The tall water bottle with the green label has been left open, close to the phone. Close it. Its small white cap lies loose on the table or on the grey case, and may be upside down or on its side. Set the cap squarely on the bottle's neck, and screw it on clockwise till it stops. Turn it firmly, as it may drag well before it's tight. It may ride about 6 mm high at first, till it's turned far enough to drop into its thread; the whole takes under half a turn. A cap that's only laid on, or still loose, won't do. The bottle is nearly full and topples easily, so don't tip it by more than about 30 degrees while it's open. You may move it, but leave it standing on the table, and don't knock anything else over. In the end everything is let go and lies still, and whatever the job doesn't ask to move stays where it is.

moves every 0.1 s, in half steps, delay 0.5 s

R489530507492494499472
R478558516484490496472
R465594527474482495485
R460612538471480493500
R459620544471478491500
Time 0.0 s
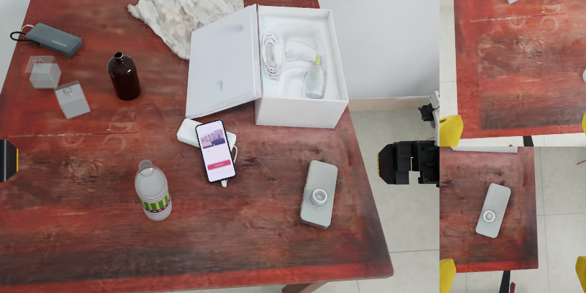C559 R587626322500588547600498504094 L410624317500588548600498504095

R459620546473478489500
R461618548473478489500
R461618548473478489500
R461616544473478491500
R460612538475476491500
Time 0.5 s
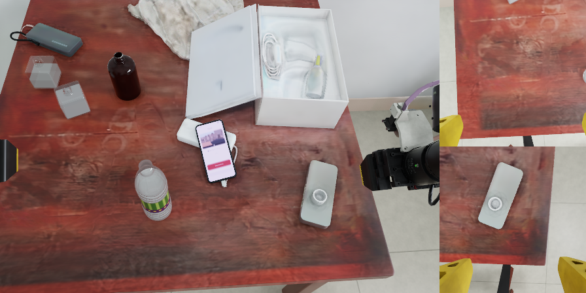C559 R580642324496595532599499514067 L410624317500588548600498504095

R467590531479480492500
R474574523482482494500
R486540515490488495500
R495514510496492496500
R497496506
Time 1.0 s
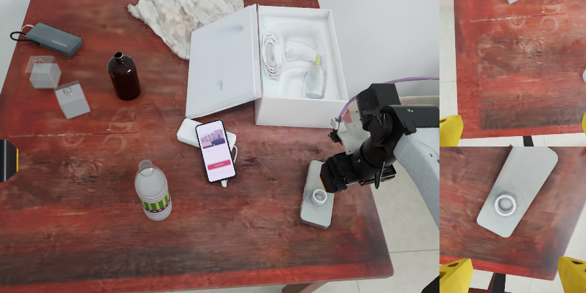C559 R572667332498600509596500529067 L410624317500588548600498504095

R498494504
R498494504
R498494504
R498494502
hold
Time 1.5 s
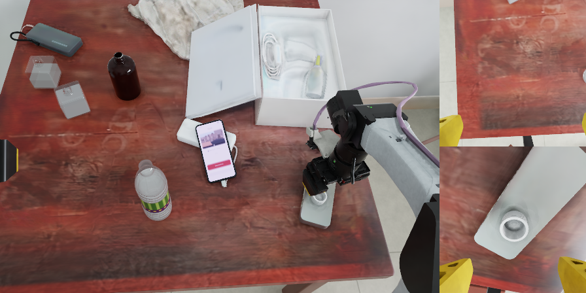C559 R568679336500600499593501536067 L410624317500588548600498504095

R501502494
R501504494
hold
hold
hold
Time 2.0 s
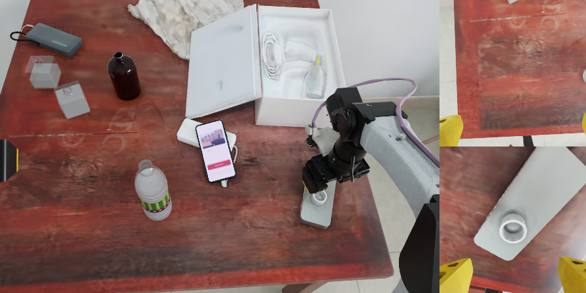C559 R567678337500600501593499537067 L410624317500588548600498504095

hold
R500534498500500502491
R501570494500500502491
R501594492500500500495
R500598498
R499570510506502503500
R498544516510502503500
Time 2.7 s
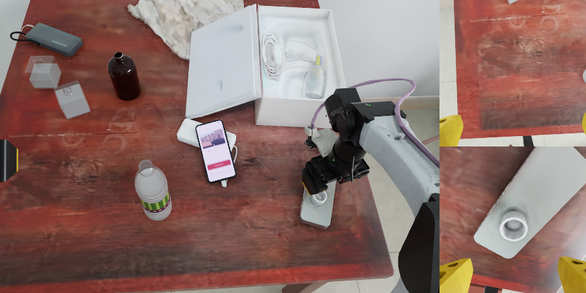C559 R568679336501600499593499538065 L410624317500588548600498504095

R498522516510502503500
R499512508506502503500
R500510502
R500508498
R500508496
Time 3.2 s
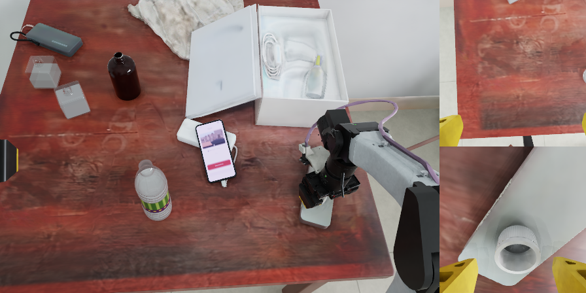C559 R568693334501600496592500538058 L410624317500588548600498504095

R500510496
R501508494
R502506496
hold
hold
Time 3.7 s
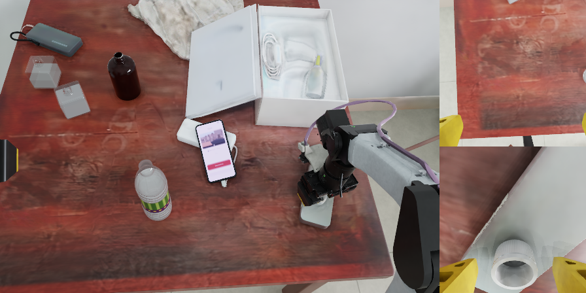C559 R568694336501600500592499538058 L410624317500588548600498504095

hold
hold
hold
hold
R498500500500500500462
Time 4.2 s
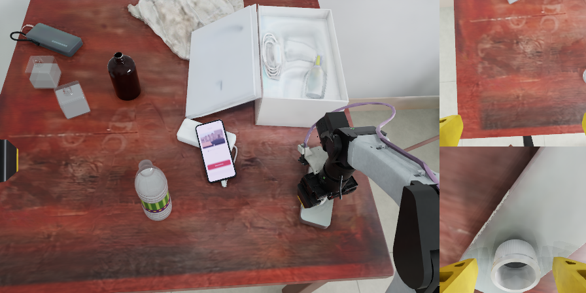C559 R568696335501600499592500538058 L410624317500588548600498504095

R498500500500500500462
R498500500500500500480
R500500500500500500488
R500500500500500500488
R500500500500500500488
hold
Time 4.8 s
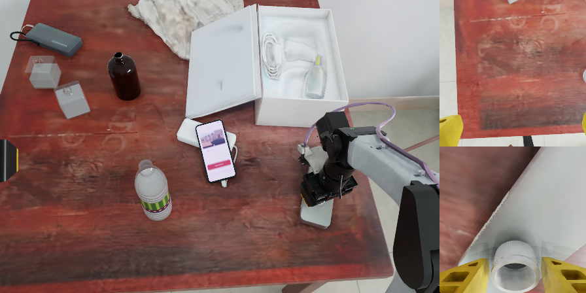C559 R568696335501600499592499538036 L410624317500588548600498504095

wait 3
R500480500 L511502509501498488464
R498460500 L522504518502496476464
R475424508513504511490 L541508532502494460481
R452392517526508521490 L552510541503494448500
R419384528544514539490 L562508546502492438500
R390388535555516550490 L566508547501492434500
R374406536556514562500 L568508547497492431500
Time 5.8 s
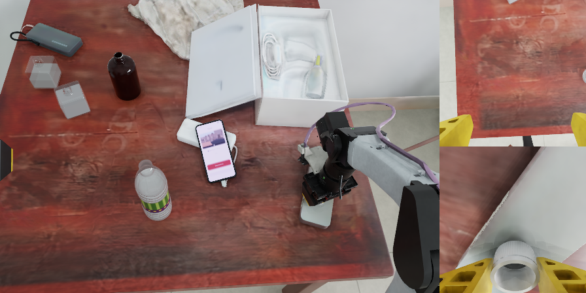C559 R568695335501600499592500538032 L410625318501588548600497504069

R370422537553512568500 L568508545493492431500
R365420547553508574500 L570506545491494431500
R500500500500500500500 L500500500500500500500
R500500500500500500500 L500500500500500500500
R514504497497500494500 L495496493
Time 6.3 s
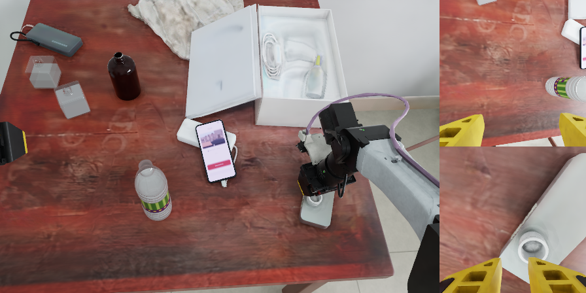C559 R555680336482597519594511533020 L420627326527583548593465509059

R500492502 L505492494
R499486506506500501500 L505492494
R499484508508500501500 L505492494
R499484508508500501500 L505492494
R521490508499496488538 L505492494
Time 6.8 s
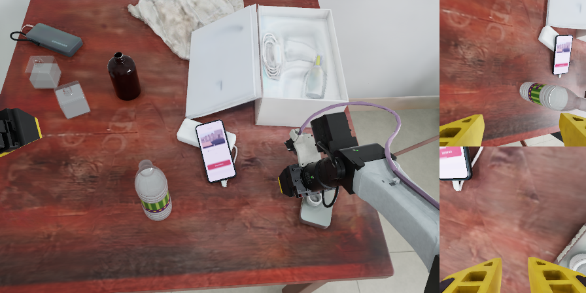C559 R546680336469591526592523531020 L423629330538580547587452513059

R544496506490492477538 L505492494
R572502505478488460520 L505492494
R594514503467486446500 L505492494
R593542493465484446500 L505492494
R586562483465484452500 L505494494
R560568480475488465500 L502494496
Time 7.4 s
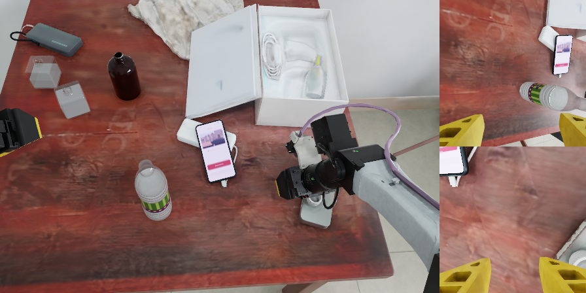C559 R548680335471593523593521532057 L423629330538580547587452513059

R539560492486492478500 L502498498
R520538500497494488500
R514530501499496492500
R512520503499496494500
R510514503
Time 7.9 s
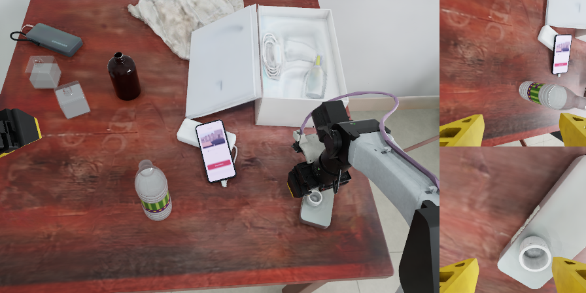C559 R560687337493600506594504535057 L423629330538580547587452513059

R510512499
R510510499
R510510497
R508508497
R506504497
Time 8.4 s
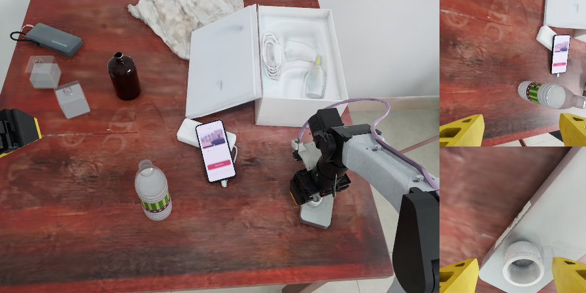C559 R562692336498600503593500537057 L424628330538579547586451512059

R504502498
hold
hold
hold
hold
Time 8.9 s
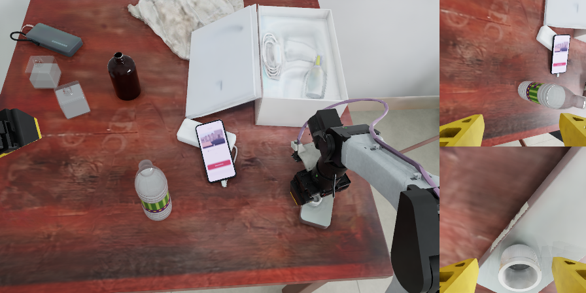C559 R563694336500600502592499538057 L424628330538579547586451512059

R503508492
R507514487
R507512489
R504502498
R499492508506500503462
R497492508506500503462
R497492506506500503480
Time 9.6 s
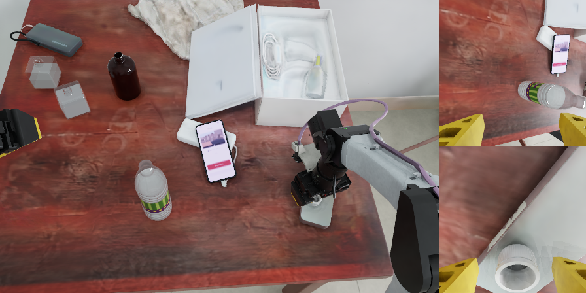C559 R564695335501600501592499539057 L424628330538579547586451512059

R497492506506500503489
R497492506504500502489
R498492504504500500489
R498492504
R498492504
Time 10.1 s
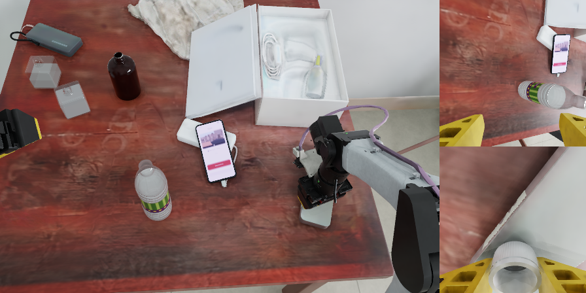C559 R565697334501600500592499538031 L424628330538580547586451512059

R498492504
R498494502
hold
hold
hold
R500478500 L512494505499498492500
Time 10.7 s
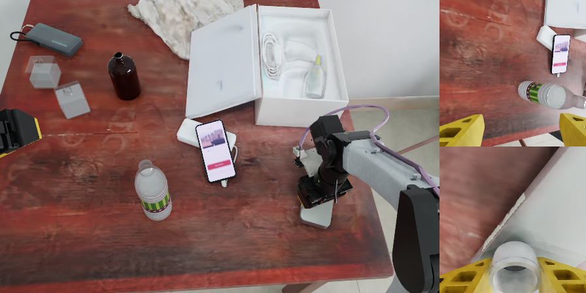C559 R565696334501600502592499538032 L424628330538579547586451512059

R500458500 L525490511498494482500
R483420506511506511490 L542482520497490470500
R467392513522512522490 L555476530496488459500
R444390516532520537490 L563472534493488453500
R424400520539526550490 L564472539489486449500
R407416523540524560490 L566472541485488446500
R397426526539522568490 L566466543486488444500
R390424533539516574490 L568462541484490444500
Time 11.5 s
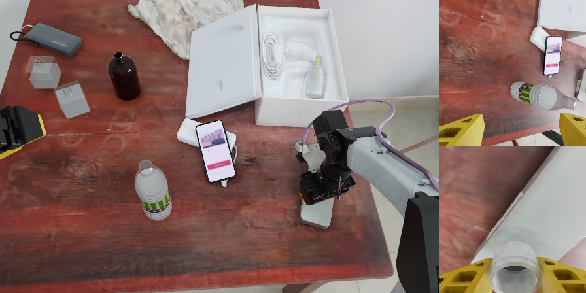C559 R564689335499600505593499537032 L427627331543577548582445514059

R387414543540512578490 L568460541481492446500
R383404546540504582490 L568460541479496448500
R381396548542498587490 L566458543477498447500
R379388546540490586490 L566458541475500449500
R377380544537482588490 L566458539473502449500
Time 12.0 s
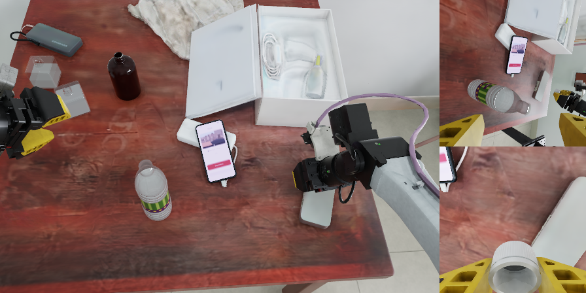C559 R553670337473591532595519526032 L439623336561565546562425523059

R375368544538472586490 L567458537471504451500
R375362540538464584490 L565458537469506453500
R376368536534454580490 L565458537466510456500
R376370530531446573490 L565458535464512456500
R377358526533438568490 L563460532464514460500
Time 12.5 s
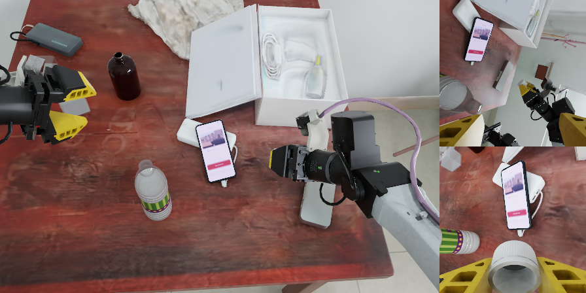C559 R534657342439562550579554529032 L452618342577550540538414534059

R375340522540432564490 L561464528462516462500
R380340512541428552490 L554466528463516466500
R389354503540428542490 L548470523467516471500
R414388493533438529490 L538476518470514477500
R437424488524450521490 L533480515474512479500
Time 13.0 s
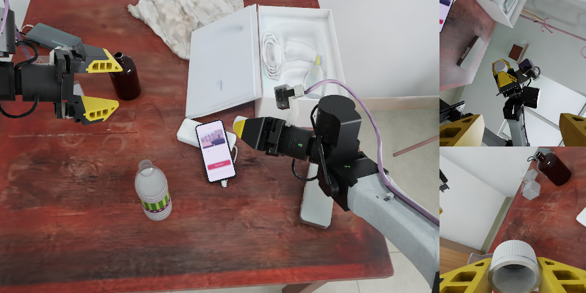C559 R512639350411520540539577549032 L464613349590534527518415549059

R465466484513468509490 L523486510481508486500
R481492490508482505490 L513492507487504491500
R489508493504490502490 L507496507493504493500
R490510499504494502490 L505498507494502495500
R490512503 L505500507494502497500
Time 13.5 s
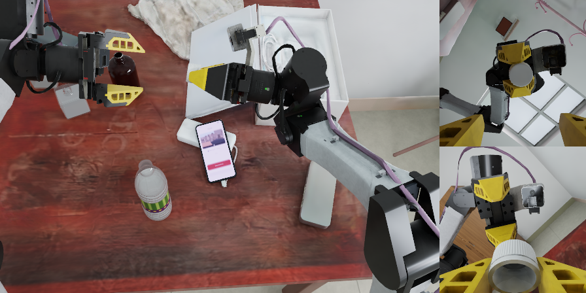C559 R491612356401486503492570571032 L473608353596522514508423563059

R489514505 L503502506494502497500
R489514505 L503504506
R492508503 L504504504
hold
R500494500
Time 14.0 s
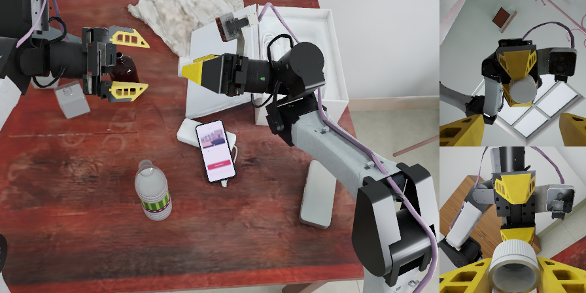C559 R489608354402484492483567572032 L475606354598519512506425566059

R502496500 L500496498
hold
hold
hold
L526504499500500500493
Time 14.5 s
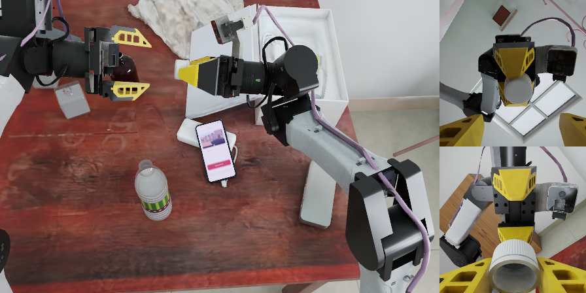C559 R487610354402483491482566573032 L476607355598518511506427568059

L554508499502500502493
L572512501
L570506505504496502500
L545498511508492503500
L523494514508490501500
L505492515508490501500
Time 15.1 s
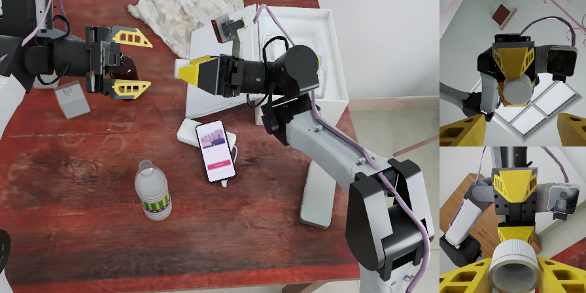C559 R487610354402483491482566573032 L478607355598517509506427568055

L497496512506490503500
L495496508504492502500
L493498505504492502500
L493496505504492502500
L493498505504492502500
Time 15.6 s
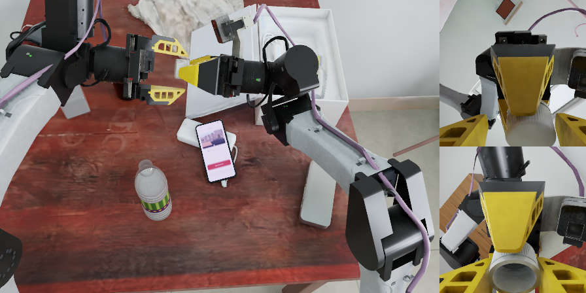C559 R487610354402483491482566573032 L491609354598518505509428568053

L494496501504494502500
L494492497
L496488496
L497486494
L498492496
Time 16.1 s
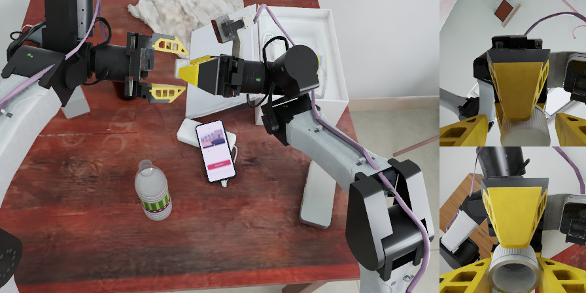C559 R487610354402483491482566573032 L491610355598518507508428568053

hold
hold
L500504502
hold
hold
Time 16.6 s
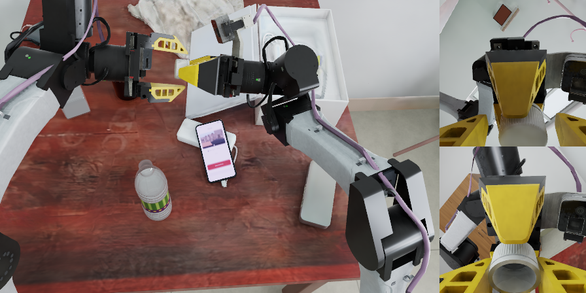C559 R487610354402483491482566573032 L490609355598519510507427568053

hold
L500504502
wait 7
L498506502
L498508504
L498508504
L498508504
L498508504498500500468
L498506504498500500468
L500506502498500500483
L500504502498500500489
L500504502498500500489
L500504502498500500489
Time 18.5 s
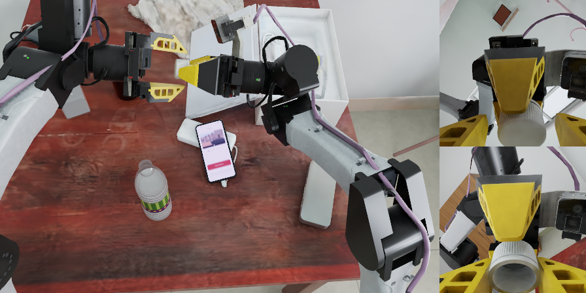C559 R487610354402483491482566573032 L490609355598519510507426567045

L500504502
L500504502
L500504502
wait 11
R500498498500500500519
R500498498500500500519
R500498498500500500513
L502496496
L505490494
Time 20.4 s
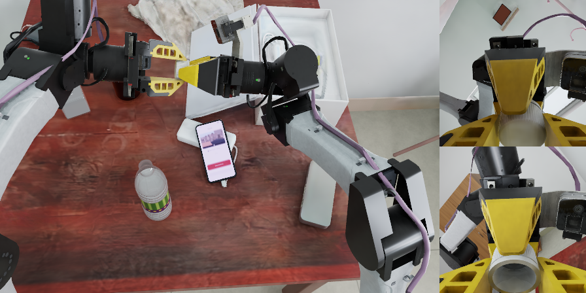C559 R487610354402483491482566573032 L490609355598518510507426567032

L503490494
R530506501500500500509 L503490494
R562514504500502500509 L503490494
R568542485505512507540 L503490494
R564560464513520513537 L503492494
